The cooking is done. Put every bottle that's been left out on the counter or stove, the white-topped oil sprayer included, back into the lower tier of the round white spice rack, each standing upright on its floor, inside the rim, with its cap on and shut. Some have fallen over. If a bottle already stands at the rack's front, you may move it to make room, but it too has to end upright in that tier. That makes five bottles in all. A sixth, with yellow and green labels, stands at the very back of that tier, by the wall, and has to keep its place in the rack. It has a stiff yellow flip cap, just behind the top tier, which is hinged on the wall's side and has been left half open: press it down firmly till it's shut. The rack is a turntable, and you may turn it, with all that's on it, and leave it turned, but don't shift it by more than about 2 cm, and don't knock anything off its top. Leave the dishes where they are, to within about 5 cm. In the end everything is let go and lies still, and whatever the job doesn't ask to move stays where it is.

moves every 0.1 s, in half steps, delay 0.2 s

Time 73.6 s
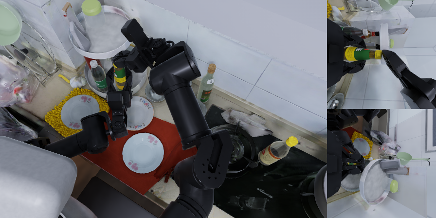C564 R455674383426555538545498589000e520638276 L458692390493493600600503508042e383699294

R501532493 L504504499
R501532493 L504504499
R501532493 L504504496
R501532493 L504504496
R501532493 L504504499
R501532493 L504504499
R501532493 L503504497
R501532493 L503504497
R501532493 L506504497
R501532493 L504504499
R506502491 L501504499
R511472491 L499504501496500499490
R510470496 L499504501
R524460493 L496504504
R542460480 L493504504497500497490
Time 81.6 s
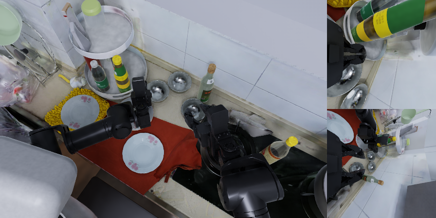C564 R532686339478550584596497527045e552649202 L475729398489541590599500513000e404692304

R538520473500514500508e492496468 L491518480496506501500e469504512
R550518468503520500507 L481516468497510503500
R566530458500524500506 L473518459497510503500
R538522473500514500500 L483518472497506503500
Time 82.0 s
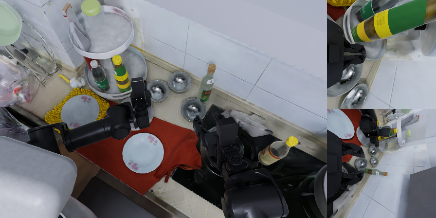C564 R540688335487548587599496517050e551646195 L474729397491541591599499511000e402692306

R538520473500514500508 L480518475497508503500
R552520467500520500507 L474518469497510503500
R564528457500524500506 L467518465497512503500
R538520473500514500500 L478518473496508501500
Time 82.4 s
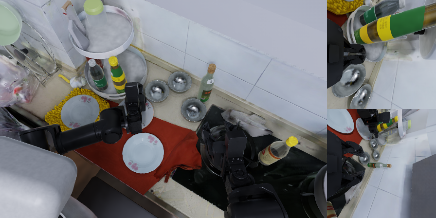C564 R549692329498547588600497504057e550642188 L470729392495540591600499506000e393694304

R536526471497514500508 L477518475496508501500
R553522465500520500507 L471518472496512501500
R564530457500522500506 L466518469497516503500
R541526470497514500500 L477518478496510504500
